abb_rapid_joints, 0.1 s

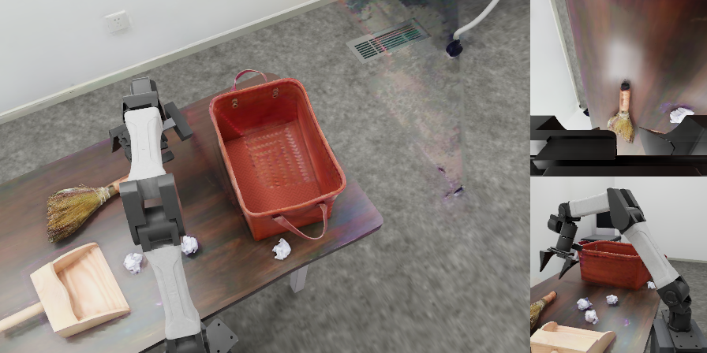R joints -35 129 119 -68 -18 67, 436 -190 121, 34 14 -93, -93 19 -31, 74. Camera -246 45 1149, 34 -37 -86, -73 -68 0
MoveAbsJ [-34.6,128.9,118.7,-67.9,-18.3,67.0], vmax, fine, tool0;
g_MoveTo 74.0;

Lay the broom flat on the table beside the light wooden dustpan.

MoveAbsJ [-34.5,129.6,118.6,-67.4,-18.4,67.1], vmax, fine, tool0;
g_MoveTo 73.9;
